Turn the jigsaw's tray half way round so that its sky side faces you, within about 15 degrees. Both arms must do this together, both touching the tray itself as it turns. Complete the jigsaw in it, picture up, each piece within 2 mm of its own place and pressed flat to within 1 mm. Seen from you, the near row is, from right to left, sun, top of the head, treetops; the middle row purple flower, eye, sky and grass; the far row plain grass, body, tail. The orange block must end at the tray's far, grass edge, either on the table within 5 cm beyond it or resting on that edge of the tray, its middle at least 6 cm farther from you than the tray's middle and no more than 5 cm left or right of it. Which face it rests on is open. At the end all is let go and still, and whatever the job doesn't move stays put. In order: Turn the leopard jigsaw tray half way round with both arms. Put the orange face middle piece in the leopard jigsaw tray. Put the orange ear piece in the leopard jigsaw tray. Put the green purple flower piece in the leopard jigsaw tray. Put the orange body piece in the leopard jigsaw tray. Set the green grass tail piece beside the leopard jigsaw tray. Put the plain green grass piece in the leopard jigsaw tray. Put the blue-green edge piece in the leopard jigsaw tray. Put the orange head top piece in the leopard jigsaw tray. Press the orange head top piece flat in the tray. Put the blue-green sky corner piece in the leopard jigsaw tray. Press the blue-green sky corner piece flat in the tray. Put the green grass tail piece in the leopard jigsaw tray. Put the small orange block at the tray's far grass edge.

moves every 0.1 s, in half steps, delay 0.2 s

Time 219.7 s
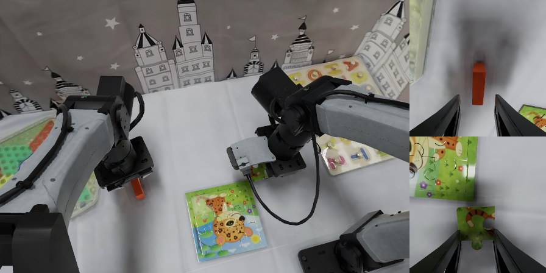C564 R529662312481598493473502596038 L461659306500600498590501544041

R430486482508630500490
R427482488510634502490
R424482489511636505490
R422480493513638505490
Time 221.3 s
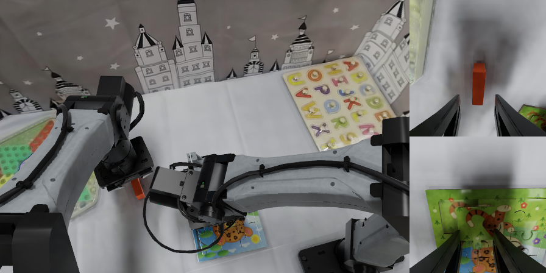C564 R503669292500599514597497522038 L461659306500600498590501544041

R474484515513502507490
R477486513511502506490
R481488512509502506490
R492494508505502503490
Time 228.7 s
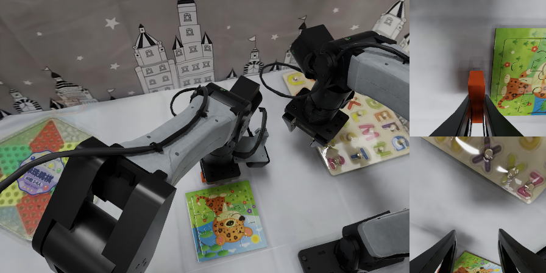C564 R551652328500600500574499433050 L505662311499600498522498402015

L502514502
L500520500
L498524498
L498522500
L502516502
L502512502
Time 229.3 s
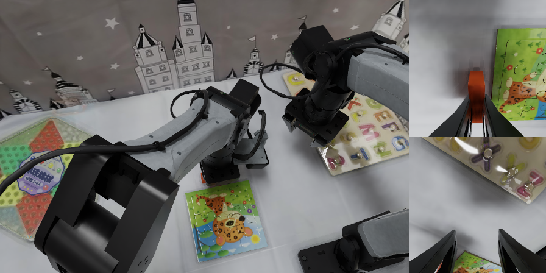C564 R551653328500600499574499433050 L505664311499600498522499402015

L502510500
L500510500500500500522
L500510500500500500522
L500510500500500500517
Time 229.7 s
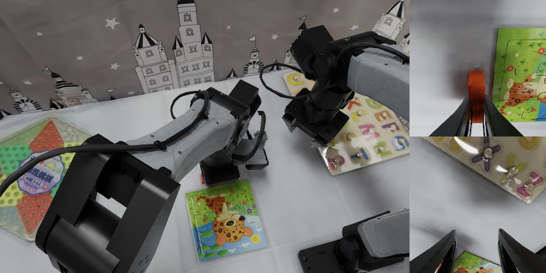C564 R551653328500600499574499433050 L505665311499600498522499402017

L498506498
hold
hold
L500492500
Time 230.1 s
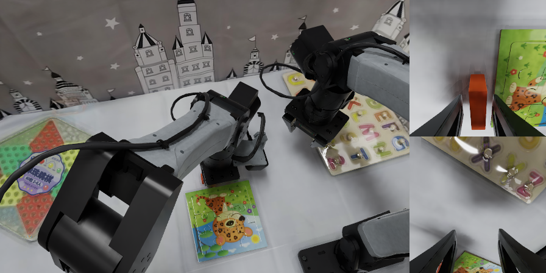C564 R551653328500600499574499433050 L505667311499600499522499402035

L500488500
L500470500
L500452500
L500430502
L497414503
L474400508502490498514
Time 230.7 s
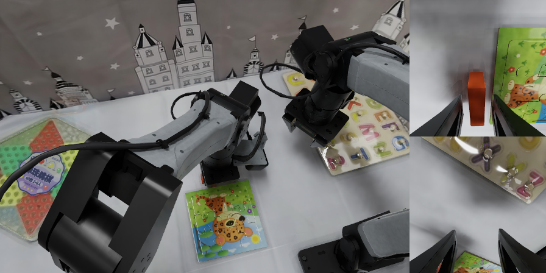C564 R551653328500600499574499433050 L505665311498600498522498402035

L448392513502482500514
L408414525500468500522
L378440532500456500515
L368466532498454502513
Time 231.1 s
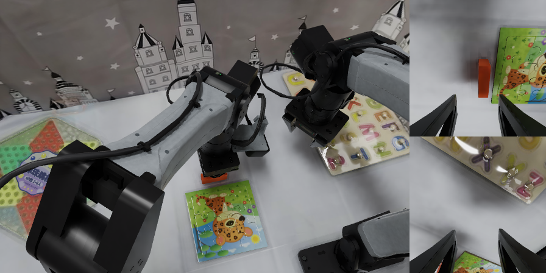C564 R551653328501600499574499433050 L502654314499600499526499404052

L374474534498456502506
L410476525502468500500
L438476521502476498500
L471482510502488500500
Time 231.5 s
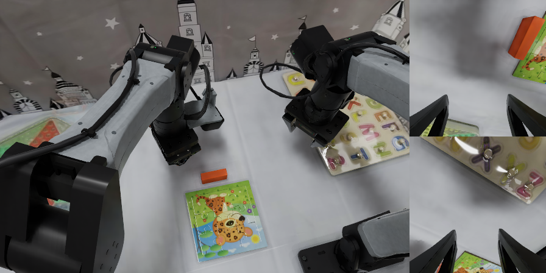C564 R551653328501600500574499433050 L481651321499600497550498414068

L489482506
L500486502
L500486502
L500486502
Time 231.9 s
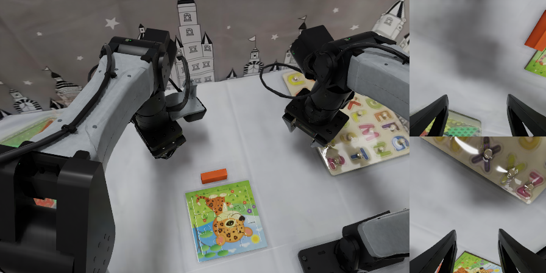C564 R551653328501600500574499433050 L475650322499600498556499417068

L498486502
L500490500
L498494498
L498496498
hold
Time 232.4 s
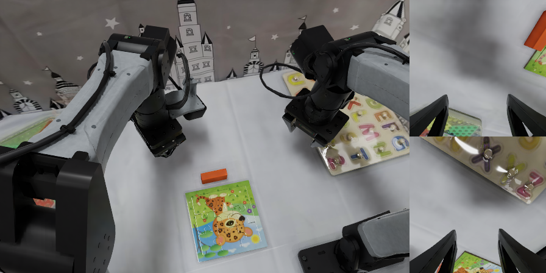C564 R551653328501600500574499433050 L475648323499600498556499417068

hold
hold
hold
hold
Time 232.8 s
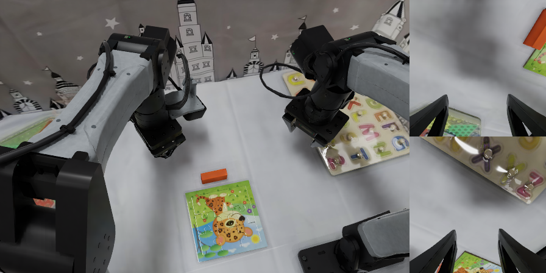C564 R551653328501600500574499433050 L475648322499600497556499417068

hold
hold
hold
hold
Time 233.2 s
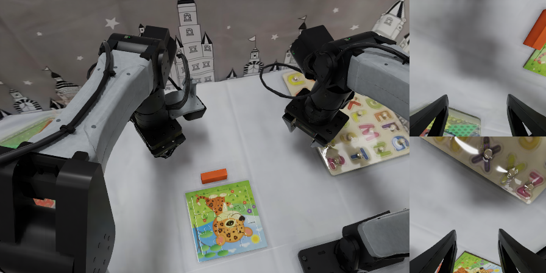C564 R551653328501600500574499433050 L475648322499600497556499417068

hold
hold
hold
hold
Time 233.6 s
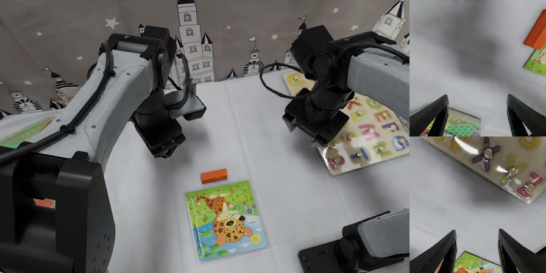C564 R551653328501600500574499433050 L475648322499600497556499418068

hold
hold
hold
hold
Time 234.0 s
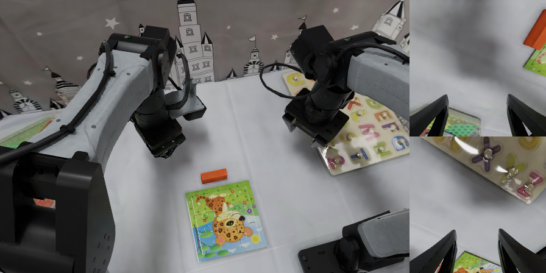C564 R551653328501600500574499433050 L475648322499600497556499418068

done
